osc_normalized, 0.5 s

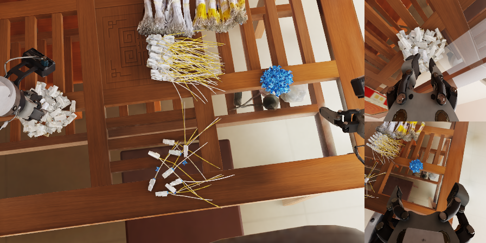R 454 -346 157, 78 22 -58, 26 -96 -1, 121. L 540 346 64, 17 -14 -98, -64 -77 0, 20. Camera 193 41 979, 29 -3 -96, -12 -99 0

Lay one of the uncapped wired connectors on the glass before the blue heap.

[0.000, 0.000, 0.000, 0.000, 0.000, 0.000, -1.00, -0.017, 0.009, 0.122, 0.001, 0.004, -0.007, 0.63]
